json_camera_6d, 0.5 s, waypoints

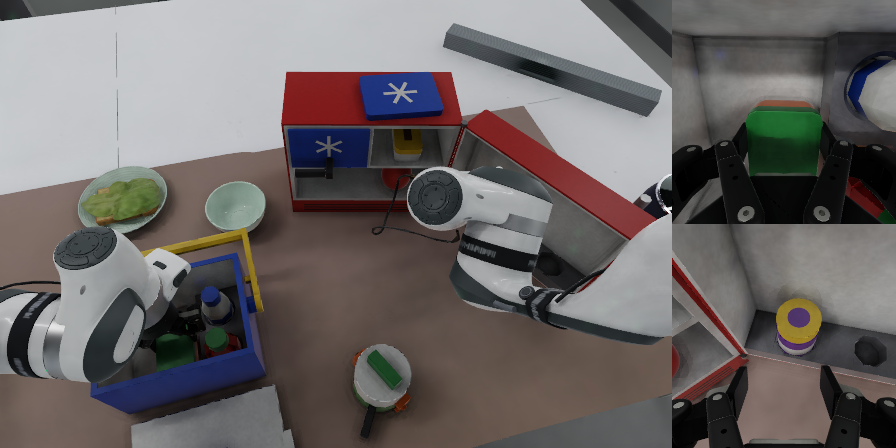R 250 -41 854, 37 -2 93, 81 51 -31, 63. L -297 217 796, 0 56 83, 96 -23 16, 67. Camera 834, 0 -55 -83
{"right": {"position": [0.250, -0.041, 0.854], "rotation": [0.465, -0.861, -0.207, 0.805, 0.508, -0.306], "gripper": 0.063}, "left": {"position": [-0.297, 0.217, 0.796], "rotation": [-0.284, -0.797, 0.533, 0.959, -0.235, 0.160], "gripper": 0.067}}

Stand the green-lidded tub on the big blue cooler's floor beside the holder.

{"right": {"position": [0.252, -0.039, 0.852], "rotation": [0.462, -0.862, -0.209, 0.806, 0.506, -0.306], "gripper": 0.063}, "left": {"position": [-0.298, 0.218, 0.798], "rotation": [-0.271, -0.801, 0.534, 0.963, -0.221, 0.156], "gripper": 0.026}}
